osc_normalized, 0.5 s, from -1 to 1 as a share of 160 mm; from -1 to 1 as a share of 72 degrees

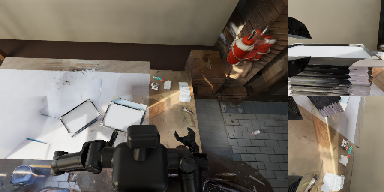R 280 -330 266, 81 23 -55, 28 -96 1, 103. L 257 211 220, 94 -28 -19, -19 5 -98, 37. Camera -88 -1 1538, 47 -1 -88, 2 -100 2

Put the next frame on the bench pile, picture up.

[0.000, 0.000, 0.000, 0.000, 0.000, 0.000, -1.00, 0.192, -0.053, -0.171, -0.034, -0.137, -0.002, -0.13]
